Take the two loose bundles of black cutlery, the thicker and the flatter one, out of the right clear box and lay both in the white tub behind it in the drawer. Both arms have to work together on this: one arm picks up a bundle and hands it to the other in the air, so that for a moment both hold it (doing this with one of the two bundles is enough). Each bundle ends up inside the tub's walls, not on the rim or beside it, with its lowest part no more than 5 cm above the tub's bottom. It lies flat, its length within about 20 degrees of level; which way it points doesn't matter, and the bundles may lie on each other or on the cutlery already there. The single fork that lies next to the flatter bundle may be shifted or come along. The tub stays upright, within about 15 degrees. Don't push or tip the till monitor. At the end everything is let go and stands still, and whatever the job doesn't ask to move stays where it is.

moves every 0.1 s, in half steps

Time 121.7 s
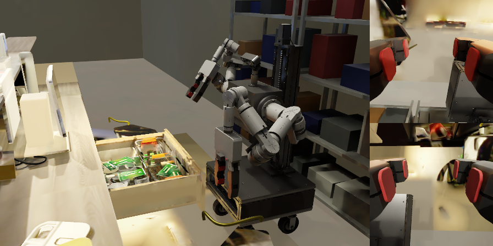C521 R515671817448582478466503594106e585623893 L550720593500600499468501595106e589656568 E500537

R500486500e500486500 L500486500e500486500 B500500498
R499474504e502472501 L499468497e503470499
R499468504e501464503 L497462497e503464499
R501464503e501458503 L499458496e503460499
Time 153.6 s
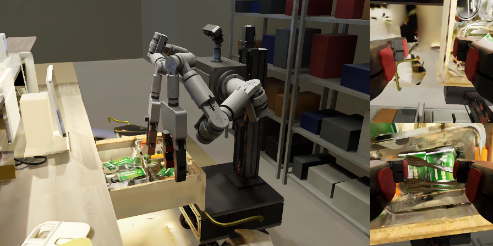C521 R454699667488599497484501599106e458581739 L490678556500600499468501595106e529614531 E500537

R503428499498476506500e500472519
R503458503497462509500
R504474501494452513500
R504484501493448515500
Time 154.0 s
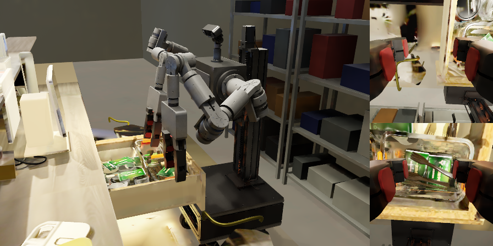C521 R455690669483598492461501592106e457576744 L490678556500600499468501595106e529614531 E500537

R504486501491448514500
R506486500490448511500
R504486501488448511500
R504486501488448511500
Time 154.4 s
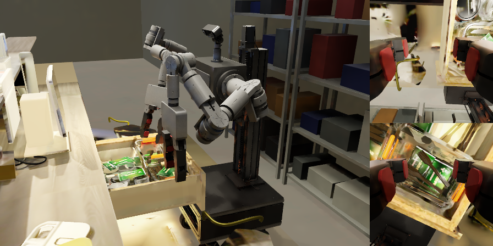C521 R456687669480595476426501567106e450573758 L490678556500600499468501595106e529614531 E500537

R504486501489450509500
R506488500487450506500
R504490501490462505500
R502494501493476502500e492496548
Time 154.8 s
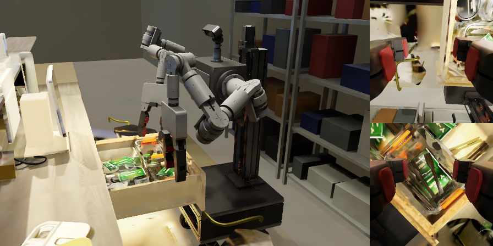C521 R456684670485592464409501542106e444575771 L490678556500600499468501595106e529614531 E500537

R499498497496488501500e500490525
hold
hold
hold
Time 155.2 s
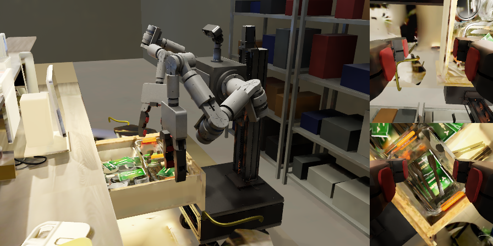C521 R457684669487591461407502537106e444574774 L490678556500600499468501595106e529614531 E500537

hold
R499508504500500500460
R497514508502498501460
R494526513504496501496
R490536516504494501479
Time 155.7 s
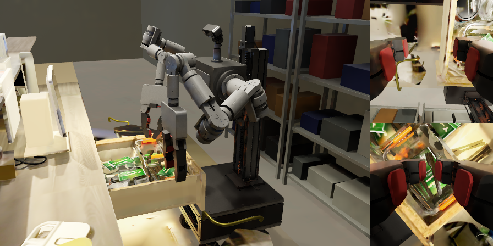C521 R456686670487592462407501536031e444575774 L490678556500600499468501595106e529614531 E500537

R489540520504494501515e497504509
R489540520504494501500e499500510
R491544514
R491546508502496501509
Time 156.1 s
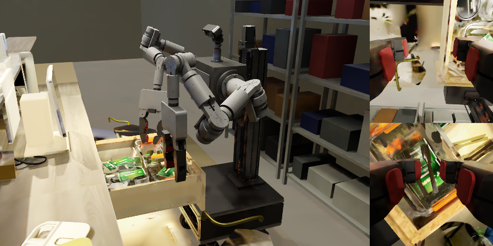C521 R453696674487592464405499532045e443577775 L490678556500600499468501595106e529614531 E500537

R491552495
R491558484500498500508
R495548484e500512477
R498534489e505500480
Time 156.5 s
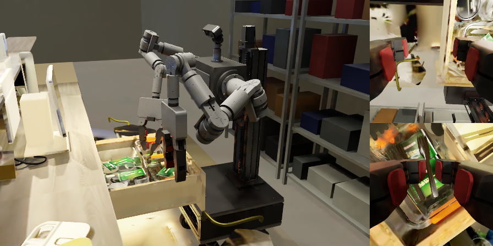C521 R452707672488593465405499530042e441582772 L490678556500600499468501595106e529614531 E500537

R498514493500500500512
R501504498
hold
R500502500500500500506
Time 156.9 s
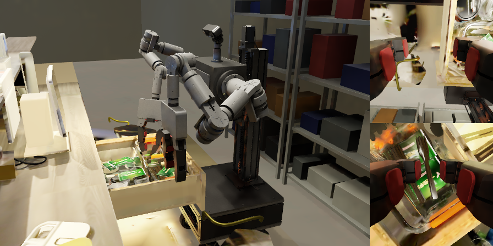C521 R451707672487593465405499531045e442581771 L490678556500600499468501595106e529614531 E500537

hold
R500500500500500500508
hold
hold
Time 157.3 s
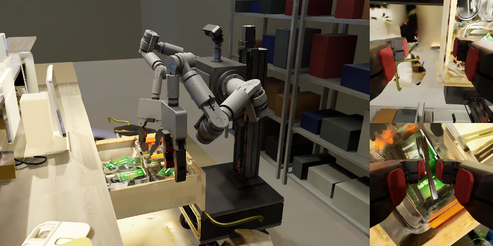C521 R451707672487593465405499531044e442581771 L490678556500600499468501595106e529614531 E500537

R500502500500500500512
hold
R500502500500500500505
hold
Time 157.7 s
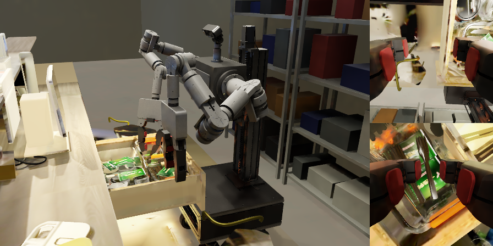C521 R451707672487593465405499531051e442581771 L490678556500600499468501595106e529614531 E500537

hold
R500500500500500500511
hold
hold
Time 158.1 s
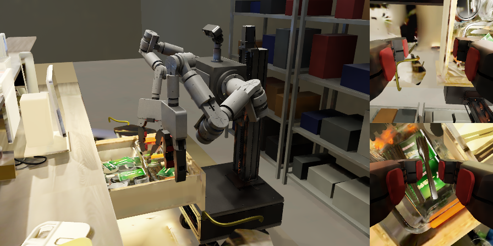C521 R451707672487593465405499531045e442581771 L490678556500600499468501595106e529614531 E500537

R500502500500500500506
hold
R500500500500500500511
hold
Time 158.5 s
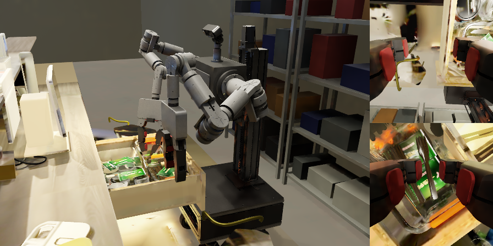C521 R451707672487593465405499531045e442581771 L490678556500600499468501595106e529614531 E500537

hold
R500502500500500500510
hold
R500500500500500500507
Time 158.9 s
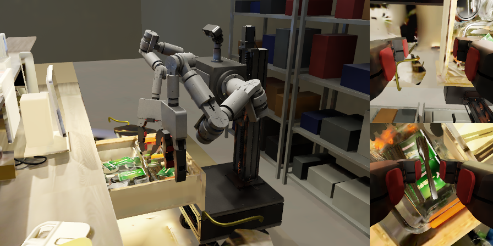C521 R451707672487593465405499531051e442581771 L490678556500600499468501595106e529614531 E500537

hold
hold
R500504500500500500513
R503506499
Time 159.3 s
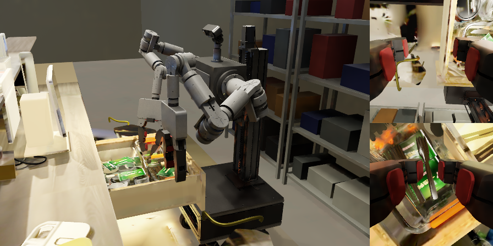C521 R452707672487593464405499531044e442581771 L490678556500600499468501595106e529614531 E500537

R505510498
R505514498500500500507
R503514497
R503512499500500500508
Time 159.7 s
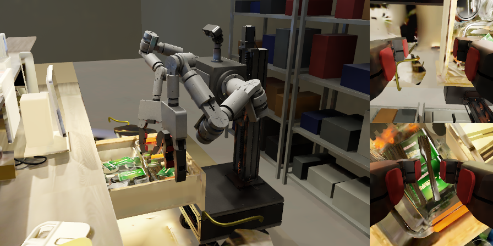C521 R453710671488593464405499530051e442582770 L490678556500600499468501595106e529614531 E500537

R502510501e504492493
R500508500e506490494
R501506498500500500512
R501508498
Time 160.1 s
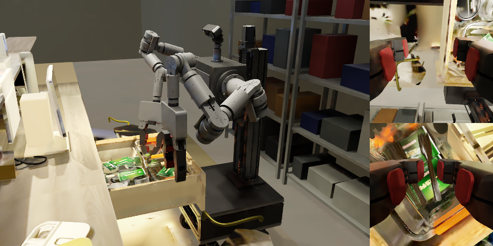C521 R453711671488593464405499530045e442582769 L490678556500600499468501595106e529614531 E500537

R500510500500500500506
R500510500
R500512500
R500514500500500500511
